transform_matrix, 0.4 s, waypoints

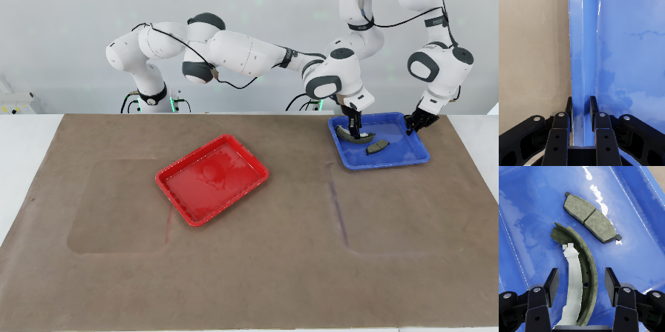R 279 417 54, 12 42 -90, 95 -33 -2, 56. L 253 650 25, 0 0 -100, 10 -99 0, 21. Camera 1044 -39 897, -58 4 -81, 3 100 2
right matrix: 0.302 0.945 0.124 0.279 0.847 -0.326 0.421 0.417 0.438 -0.022 -0.899 0.054; gripper: 0.056
left matrix: 0.995 0.102 0.000 0.253 0.102 -0.995 -0.001 0.650 0.000 0.001 -1.000 0.025; gripper: 0.021

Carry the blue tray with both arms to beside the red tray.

right matrix: 0.698 0.710 0.091 0.293 0.648 -0.681 0.341 0.387 0.304 -0.179 -0.936 0.084
left matrix: 0.993 0.114 -0.002 0.253 0.114 -0.993 -0.008 0.650 -0.003 0.008 -1.000 0.025; gripper: 0.000
